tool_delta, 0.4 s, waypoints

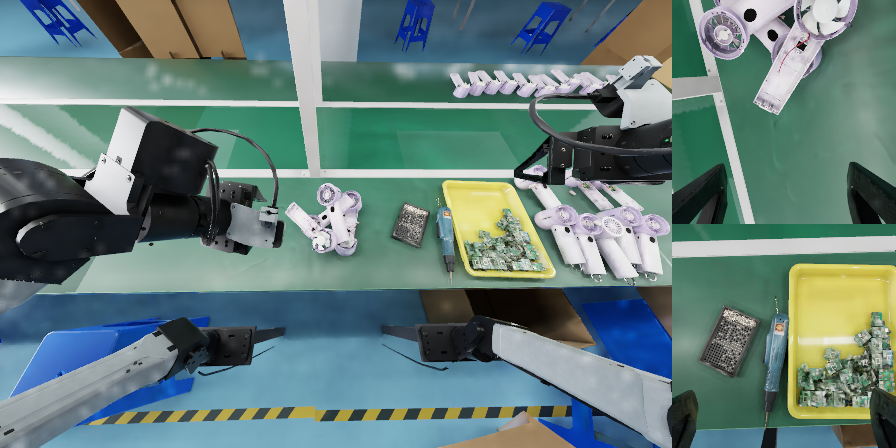R 367 233 223, 1 87 49, 100 -1 0, 98. L -149 329 181, 28 84 46, -16 51 -85, 69. Camera 545, 2 89 46, 100 -2 0

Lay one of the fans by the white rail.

L545510533493509560499
